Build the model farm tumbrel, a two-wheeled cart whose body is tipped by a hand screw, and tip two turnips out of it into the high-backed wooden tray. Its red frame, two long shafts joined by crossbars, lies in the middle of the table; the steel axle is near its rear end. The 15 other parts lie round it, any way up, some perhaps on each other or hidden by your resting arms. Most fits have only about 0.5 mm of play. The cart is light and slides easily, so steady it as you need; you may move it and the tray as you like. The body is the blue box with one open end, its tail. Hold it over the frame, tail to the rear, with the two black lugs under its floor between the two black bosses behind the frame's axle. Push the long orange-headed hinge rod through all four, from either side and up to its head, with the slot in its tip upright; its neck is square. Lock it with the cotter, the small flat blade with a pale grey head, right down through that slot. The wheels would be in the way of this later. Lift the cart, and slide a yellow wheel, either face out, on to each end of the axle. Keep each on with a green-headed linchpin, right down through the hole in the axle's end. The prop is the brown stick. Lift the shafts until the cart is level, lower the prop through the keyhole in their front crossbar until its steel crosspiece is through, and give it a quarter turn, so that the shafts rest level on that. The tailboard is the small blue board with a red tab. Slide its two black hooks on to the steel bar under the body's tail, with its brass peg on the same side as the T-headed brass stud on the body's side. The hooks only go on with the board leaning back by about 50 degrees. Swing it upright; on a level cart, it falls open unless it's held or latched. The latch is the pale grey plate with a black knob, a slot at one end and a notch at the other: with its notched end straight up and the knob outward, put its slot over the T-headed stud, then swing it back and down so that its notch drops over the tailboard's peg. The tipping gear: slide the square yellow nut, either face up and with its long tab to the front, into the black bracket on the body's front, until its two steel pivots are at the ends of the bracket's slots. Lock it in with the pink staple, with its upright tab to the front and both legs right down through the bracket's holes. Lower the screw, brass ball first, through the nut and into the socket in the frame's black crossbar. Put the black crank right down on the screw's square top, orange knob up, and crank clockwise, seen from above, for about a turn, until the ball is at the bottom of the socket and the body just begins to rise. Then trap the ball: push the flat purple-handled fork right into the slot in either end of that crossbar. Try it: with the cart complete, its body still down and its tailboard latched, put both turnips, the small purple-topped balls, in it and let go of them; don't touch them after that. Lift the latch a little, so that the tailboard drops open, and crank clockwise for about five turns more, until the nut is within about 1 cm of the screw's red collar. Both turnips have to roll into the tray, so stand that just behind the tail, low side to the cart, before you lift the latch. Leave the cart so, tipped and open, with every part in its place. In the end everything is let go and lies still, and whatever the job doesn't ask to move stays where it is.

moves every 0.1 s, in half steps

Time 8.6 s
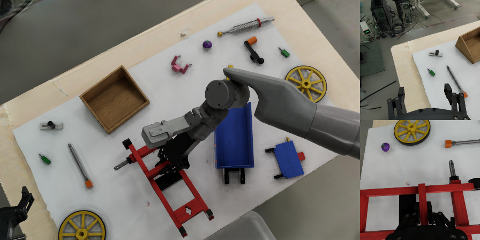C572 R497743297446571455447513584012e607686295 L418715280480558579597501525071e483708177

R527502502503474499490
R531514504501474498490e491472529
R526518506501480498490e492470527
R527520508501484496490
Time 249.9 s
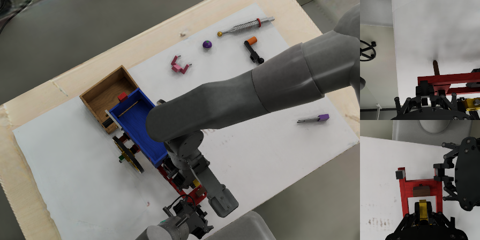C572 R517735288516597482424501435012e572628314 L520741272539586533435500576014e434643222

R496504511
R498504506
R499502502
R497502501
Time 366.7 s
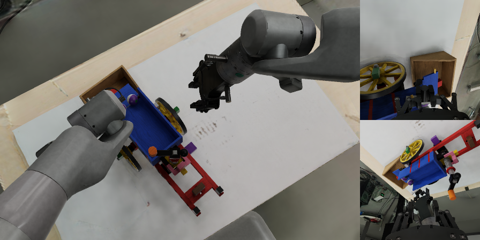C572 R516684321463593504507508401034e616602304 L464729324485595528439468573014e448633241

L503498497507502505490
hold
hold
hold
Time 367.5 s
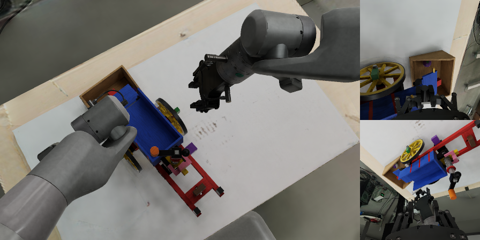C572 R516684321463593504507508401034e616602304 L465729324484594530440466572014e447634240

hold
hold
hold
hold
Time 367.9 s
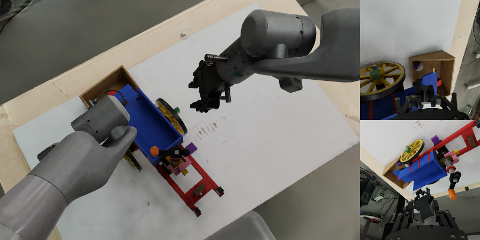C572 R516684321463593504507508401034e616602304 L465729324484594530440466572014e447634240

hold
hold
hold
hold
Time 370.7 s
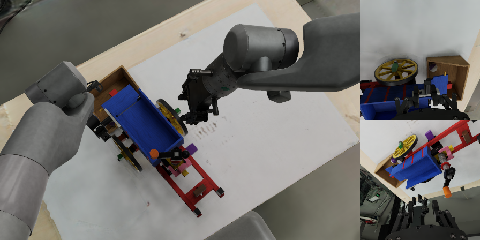C572 R510686314465594503510507401034e608599305 L462722317505600506436499577021e451626242

R468510457502494494500 L484484465
R465516458501494496500 L484484465
R463522457500496496500 L482486463
R467522459500496496500 L480486464
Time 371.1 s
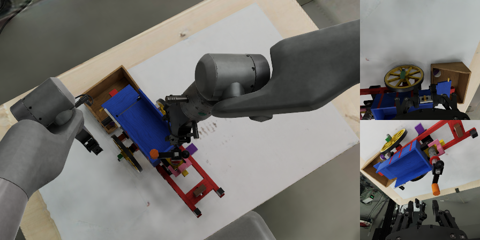C572 R503689305468595502513507401034e598596305 L458720309505600506436499577021e445622235

R472518467500496496500 L483490472
R484512481e471486493 L489492485
R489514489e477488493 L492494488
R490516492503498499500 L493492486
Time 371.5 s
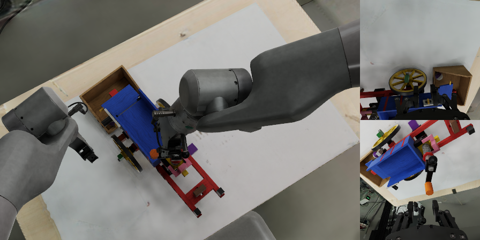C572 R499692301469595502515507401034e591595304 L456719305506600506436499577021e442621231

R490518492 L491492486
R493516491 L491494490
R494512493498498499500 L492496493
R494512493 L494496493
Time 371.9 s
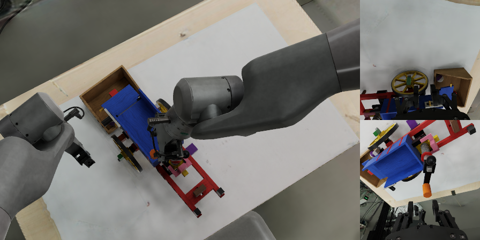C572 R497694300469595501517507402034e588596305 L455718303505600506436499577021e441620229

R494510493 L494494493
R494510493 L494494493
R494510493501498498500 L496494494
R497506497 L497496497
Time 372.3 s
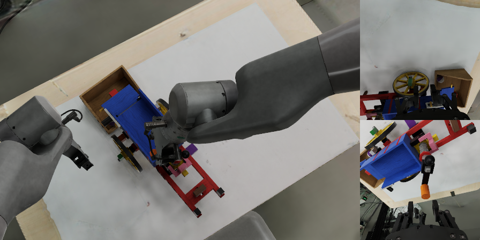C572 R496696299470595501517507402034e586596305 L454718301505600506436499577021e440619228

L498496499
hold
L497498501
L497498501
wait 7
R500500496500502500493
R499500491500502500493
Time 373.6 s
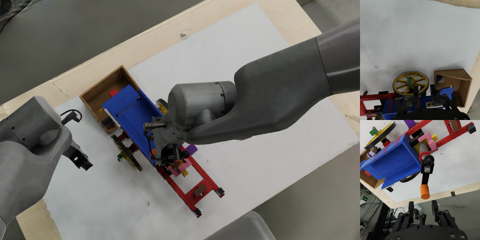C572 R496696298470595501516507402030e586596305 L454717301505600506436499577021e440619228

R499510491500500500495
R497520497
R497528497
R498528499
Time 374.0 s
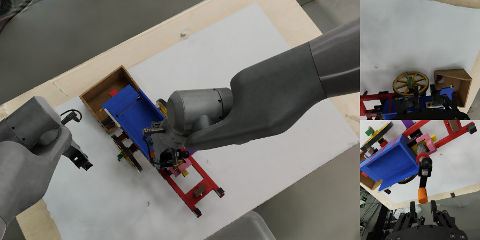C572 R495700298470595501517507402027e584598306 L454717301505600506436499577021e440619228

R497526501
R497524501
R498520499
R498514499
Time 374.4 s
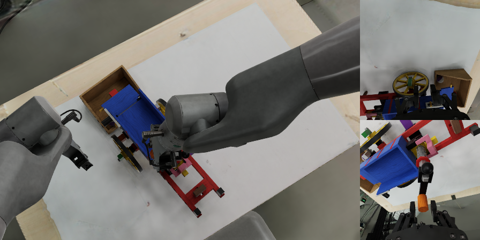C572 R495704298470595501517506402027e582600307 L454717301505600506436499577021e440619228

R500510500e501514509
R500508500e503514508
R500504500498500499480
R499500502500500500480
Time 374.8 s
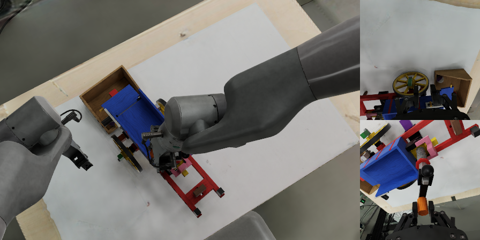C572 R495706298471596501517506402018e582602308 L454717301505600506436499577021e440619228

R499500502500500500488
R500500500500500500491
R500500500499500502491
R500500500500500500491
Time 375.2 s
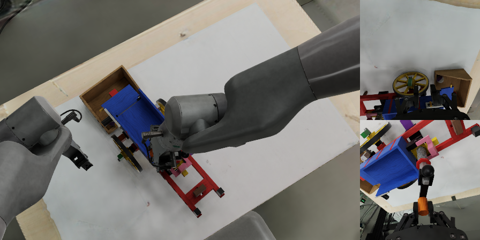C572 R495706298470595501517506402017e582602308 L454717301505600506436499577021e440619228

R501498513
R500498526
R509498542
R520500553
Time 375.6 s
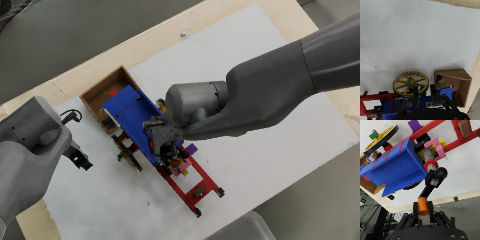C572 R496705304471596501518506402017e585602308 L454717301505600506436499577021e440619228

R540500550498502499490
R554500543e562516512
R564502523e571518511
R566502502496502499490
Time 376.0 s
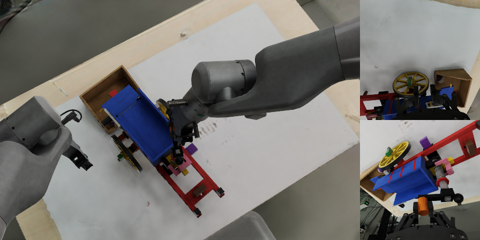C572 R507705311471596500517505402017e596605310 L454717301505600506436499577021e440619228

R562502479
R556502466
R539502446e539512498
R523502438e521512502
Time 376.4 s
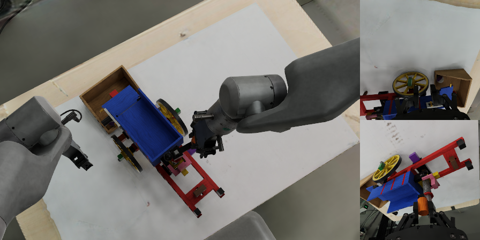C572 R517706303472596500516505401017e604605309 L454717301505600506436499577021e440619228

R497502432496500500490
R481500434
R459500447
R444500456501496498490
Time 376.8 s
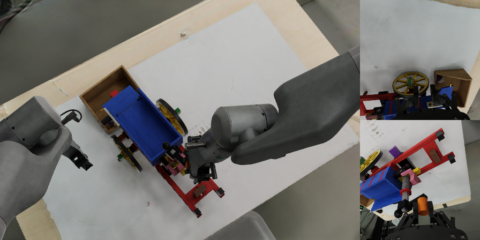C572 R511706291473596498516503401017e598605310 L454717301505600506436499577021e440619228

R433498480
R428498497498498499490
R434500521
R440500537
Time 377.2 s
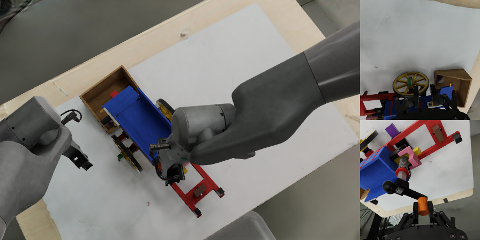C572 R498706292473596497517502402017e585605310 L454717301505600506436499577021e440619228

R457500554
R472500564498502499490
R496500569
R513502570
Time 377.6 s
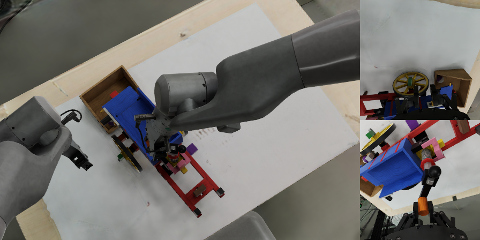C572 R494706305474596496518501402017e583607310 L454717301505600506436499577021e440619228

R537502560e529488498
R551500550499502497490e538486498
R563500531
R567500511
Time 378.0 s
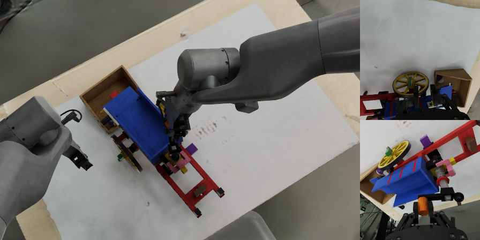C572 R504706313475597496517500401017e591606311 L454717301505600506436499577021e440619228

R564498485
R561498471498500499490
R545498451
R529498443
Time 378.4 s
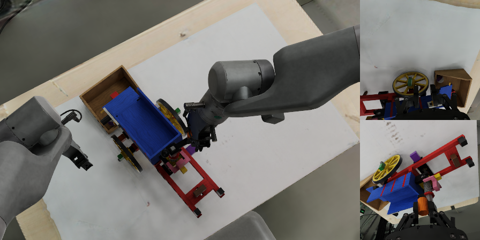C572 R515706306475597495516500401017e601605310 L454717301505600506436499577021e440619228

R505498433498498499490
R488498433
R465498443
R450500452499498497490
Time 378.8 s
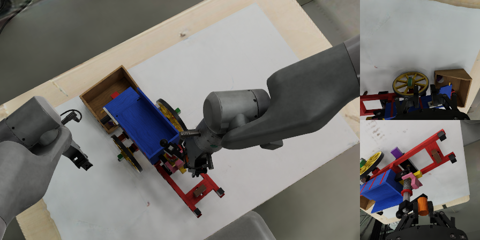C572 R511705293476597494516498401017e596604309 L454717301505600506436499577021e440619228

R438500473
R435502489
R458502498
R468502509
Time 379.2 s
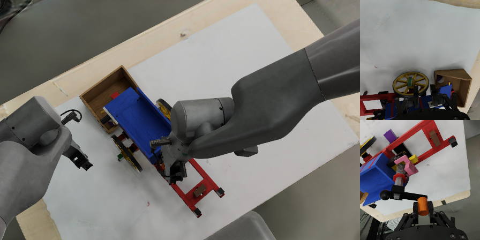C572 R500706291477597494517498402017e584604309 L454717301505600506436499577021e440619228

R468500520
R468500520
R474502516e475492492
R484502509e480488490
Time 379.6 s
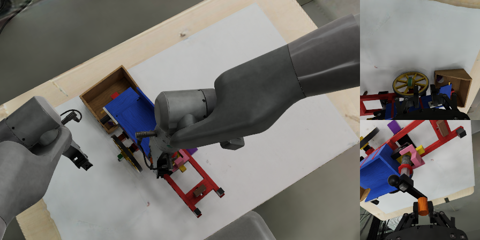C572 R495706294477597493517497402017e580604308 L454717301505600506436499577021e440619228

R492500514
R494500515498500499490
R492500514
R493502512
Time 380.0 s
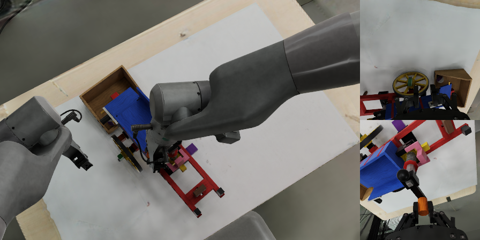C572 R493706297477597493517497402017e578604308 L454717301505600506436499577021e440619228

R496502511e490490492
R496502511e490488492
R496500511
R498500506
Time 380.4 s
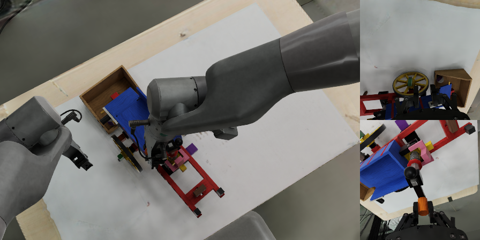C572 R493706299477597492517496402017e577603307 L454717301505600506436499577021e440619228

hold
hold
hold
R495500513
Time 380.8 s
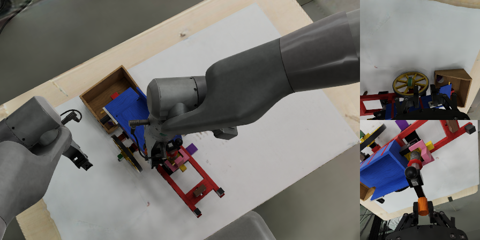C572 R492706299477597492517496402017e577603307 L454717301505600506436499577021e440619228

R492500525
R496502542
R502504550
R521502556498502499490
